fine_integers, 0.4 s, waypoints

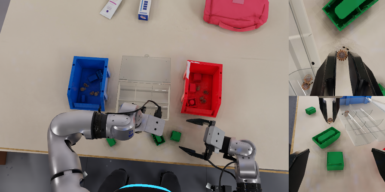R 224 -111 67, 18 93 -31, 98 -18 2, 82. L 233 37 28, -2 -16 -99, -99 13 -1, 14. Camera 112 6 767, 30 4 -95, 13 -99 0
22422,-11102,6745,-15917,-13366,-11679,8180,23267,3669,2780,19876,-22715,1693,1432

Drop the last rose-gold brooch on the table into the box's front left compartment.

22432,-11101,6756,-15917,-13366,-11686,8180,23106,3680,3589,19825,-22569,1580,568
